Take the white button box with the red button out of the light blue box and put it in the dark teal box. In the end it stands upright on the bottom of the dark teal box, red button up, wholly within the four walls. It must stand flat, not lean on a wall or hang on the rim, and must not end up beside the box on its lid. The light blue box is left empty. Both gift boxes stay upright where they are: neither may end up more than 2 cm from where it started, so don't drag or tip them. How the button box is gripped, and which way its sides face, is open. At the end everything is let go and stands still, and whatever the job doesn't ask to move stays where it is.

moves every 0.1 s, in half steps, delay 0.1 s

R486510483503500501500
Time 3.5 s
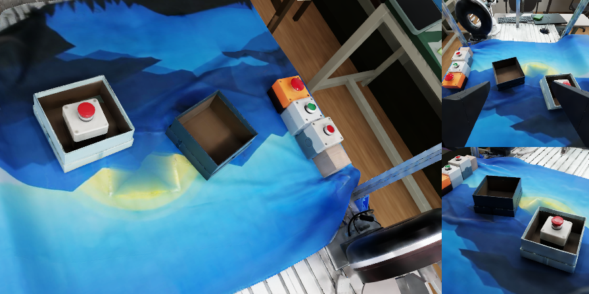C556 R528611396536561430411499454087

R473522467508498504500
R452536440513498507500
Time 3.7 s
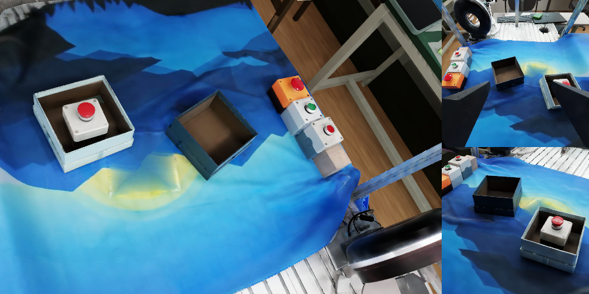C556 R526613394535563431411500455087

R439546421515498508500
R435554414515498508500
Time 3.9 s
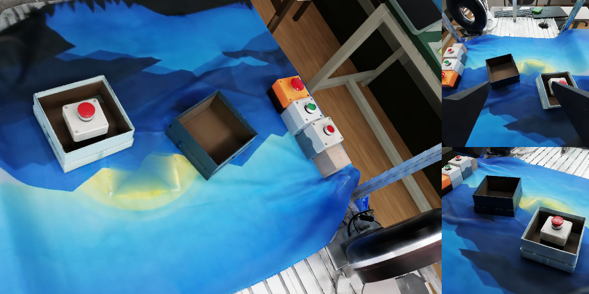C556 R521616387534566434411500454087

R436556415515496508500
R436556417517496507500
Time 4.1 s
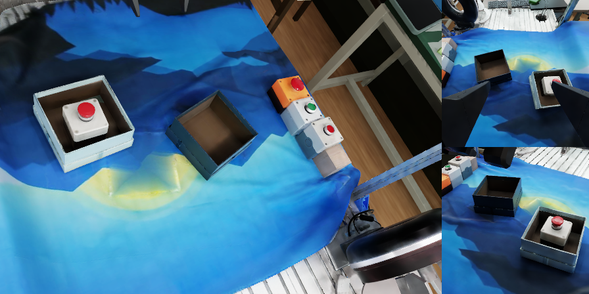C556 R514622378533571438411501454087

R434560418518496509500
R437564419518496509500
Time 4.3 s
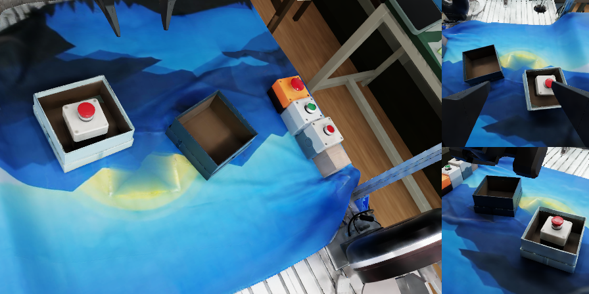C556 R507628370532575443412502453087

R437568421516498510500
R440574424515498508500
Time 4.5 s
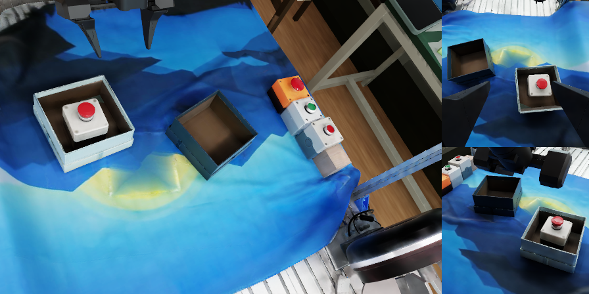C556 R501635362530580448412502452087

R444578428517498507500
R460576446513496507500
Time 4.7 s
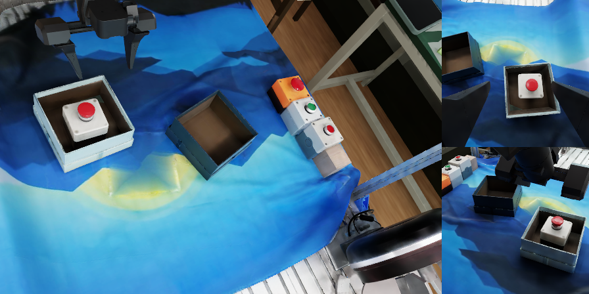C556 R495643355529583452413502451087

R471570461508498506500
R485554478
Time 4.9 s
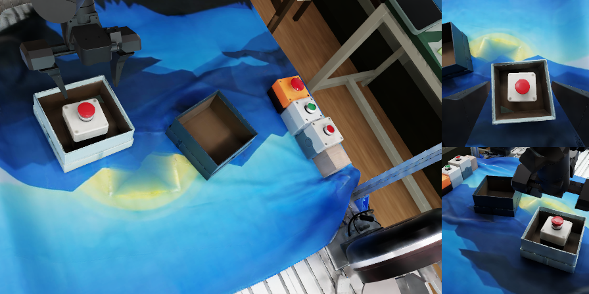C556 R491650350527586456413503451087

R493542490
R497524499
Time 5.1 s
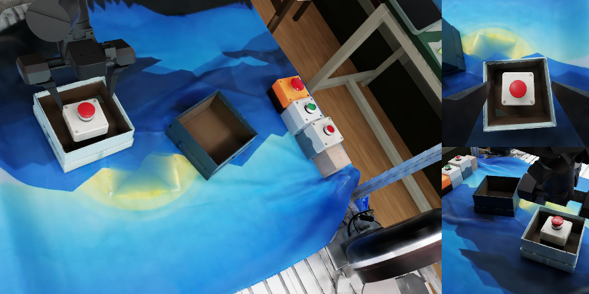C556 R490656348527586457413502451087

R502510499
hold
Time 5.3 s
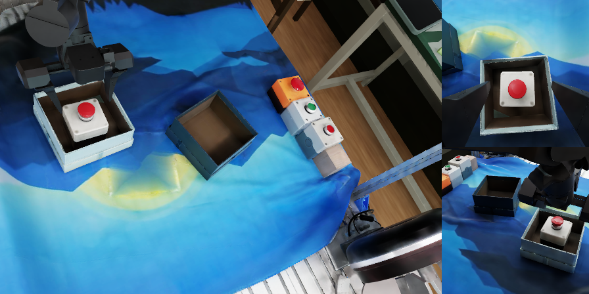C556 R490658348527586457413502451087

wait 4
R504516499
R508528498
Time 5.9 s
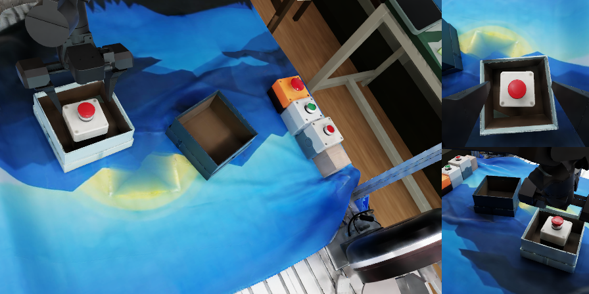C556 R490658348527586457413502451087

R506542498501500497500
R504550501
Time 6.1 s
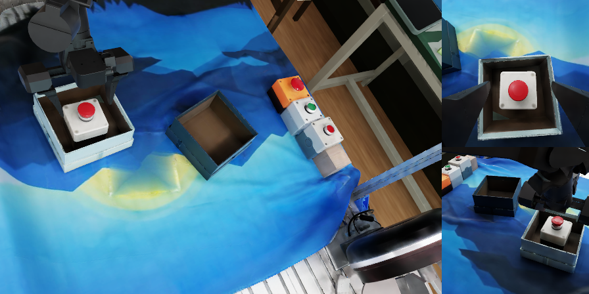C556 R490661348527586457413502450087

R502552499
R502552499
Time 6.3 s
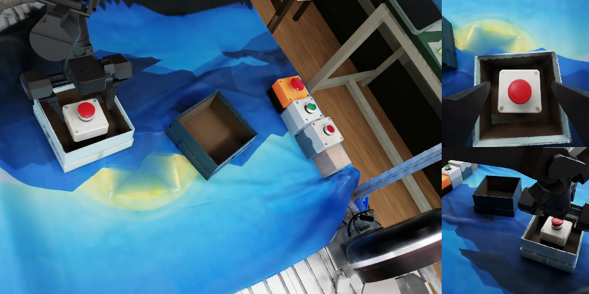C556 R491666348527586458413503450087

R503542501
R501534502
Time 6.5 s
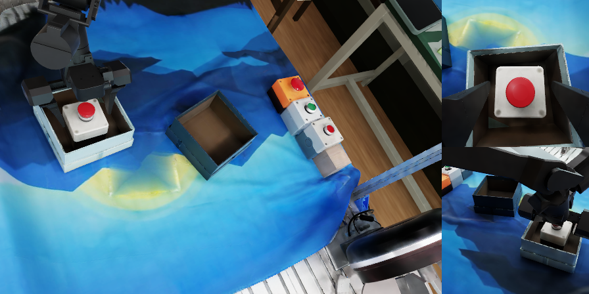C556 R491671348527586458413503450087

R501522502
R500514500
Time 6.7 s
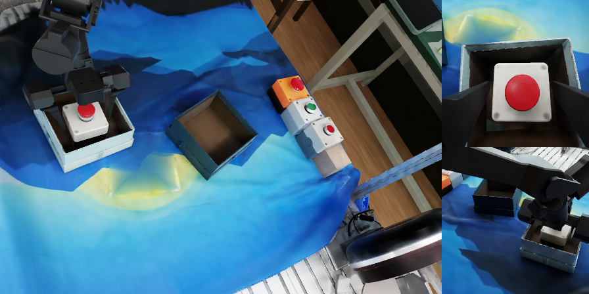C556 R491674349528586458413503450087

R500508500502500499460
R500504500502500499460
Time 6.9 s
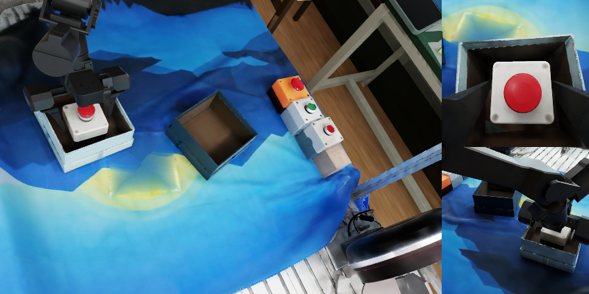C556 R491675349528586458413503450080

R501500502500500500460
R498500501500500500460
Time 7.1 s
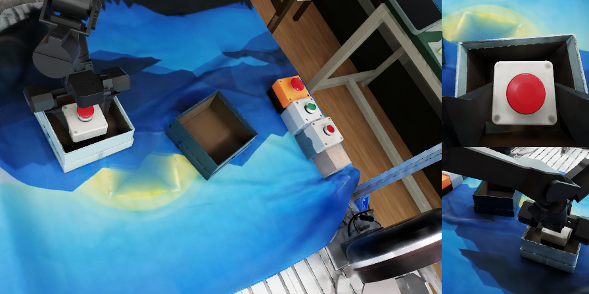C556 R491675349528586458413504450067

R500500500500500500460
R500500500500500500460
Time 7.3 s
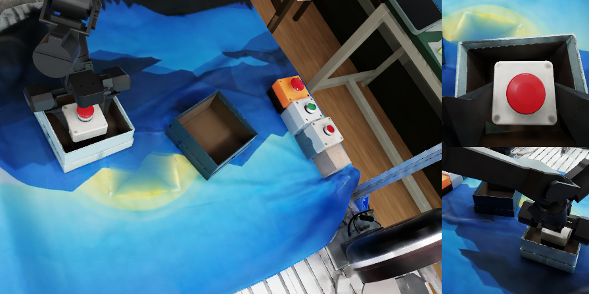C556 R491675349528586458413504450067

hold
hold
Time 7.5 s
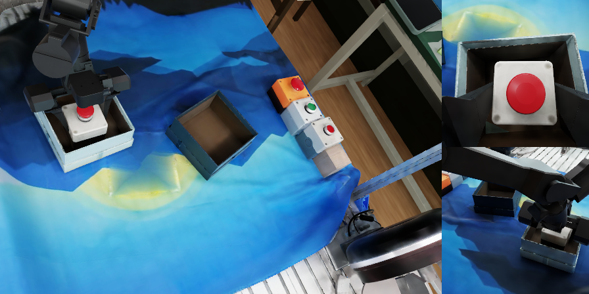C556 R491675349528586458413504450067

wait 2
R500484500
R498466501
R500438500
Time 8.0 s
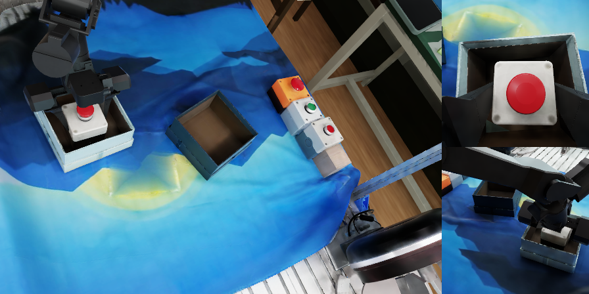C556 R491674349528587459413504450067

R501418497
R516402499
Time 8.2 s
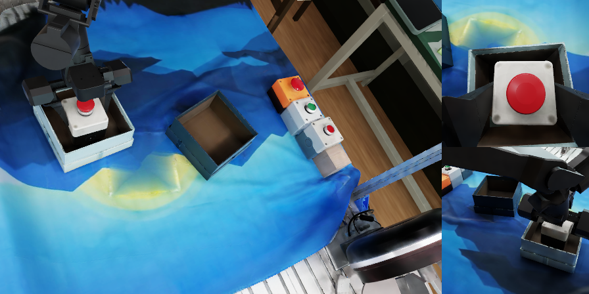C556 R491668349528587459413504450067

R532396502498496501490
R568414508498492501490
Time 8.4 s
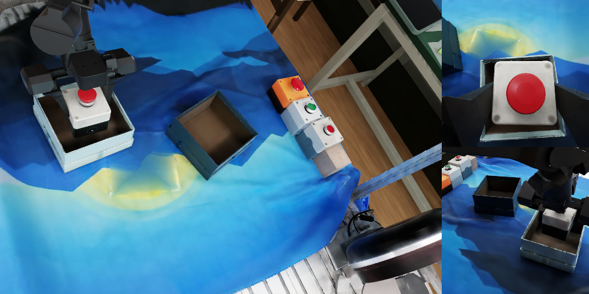C556 R492658348528587458413504450067

R592436511498488501490
R609464512500486500490
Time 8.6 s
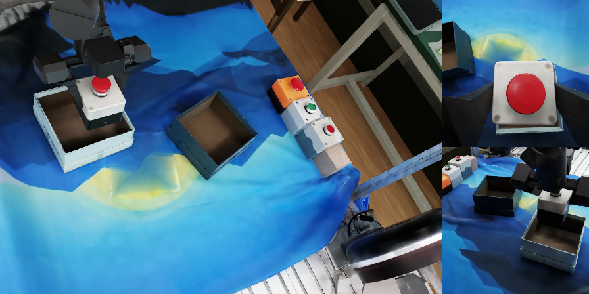C556 R499650349529586459415503447067

R611474513500484500490
R613488513500484500490
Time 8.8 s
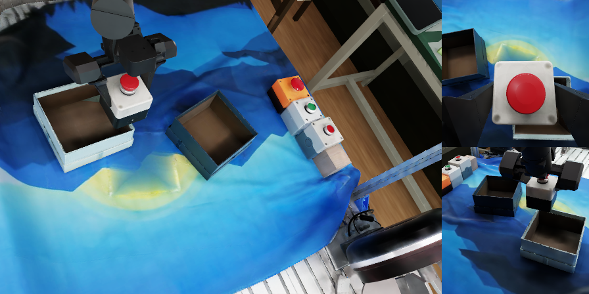C556 R511647350531587460418503443067

R616496514500486500490
R617502513498486501490
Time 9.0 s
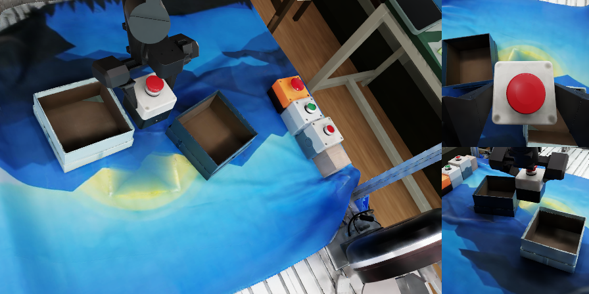C556 R522646352532587462421503438067

R615506512498486501490
R615512512500486500490
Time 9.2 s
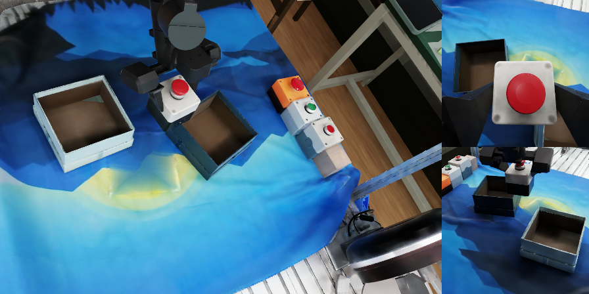C556 R534647353534587464424502435067

R613516513500486500490
R594518512500490500490
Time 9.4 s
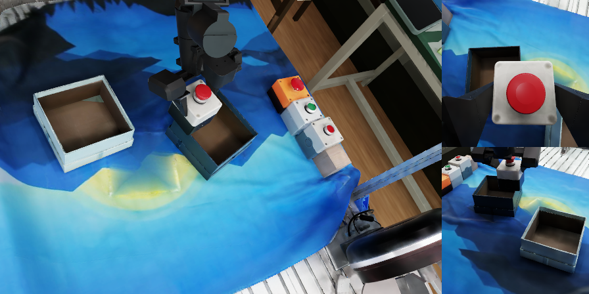C556 R545648354535587466428502431067

R576518509
R550512505
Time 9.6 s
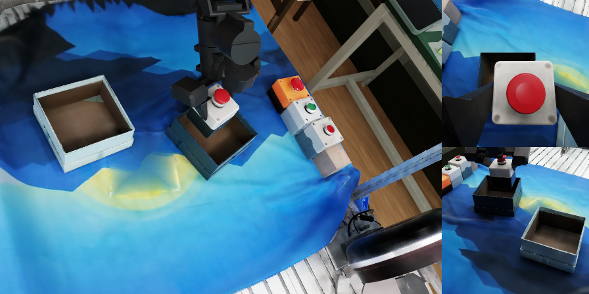C556 R554650356536587467430502429067

R535508504
R515502500
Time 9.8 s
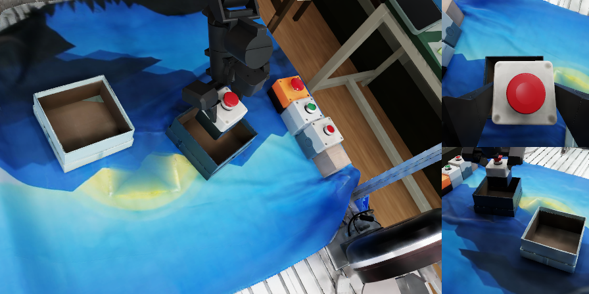C556 R559652357536587467430502429067

R506500500
hold
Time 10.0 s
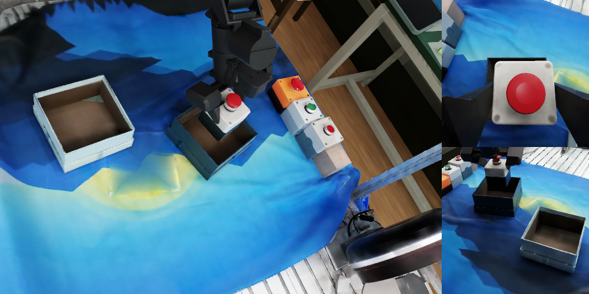C556 R560652357536587467430502429067

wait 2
R507518496
R512538492
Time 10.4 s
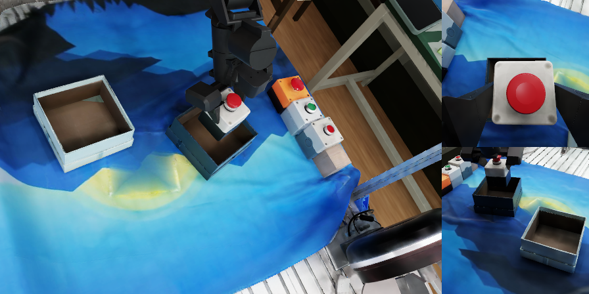C556 R560653356536587466430502429067

R509566495
R504584499
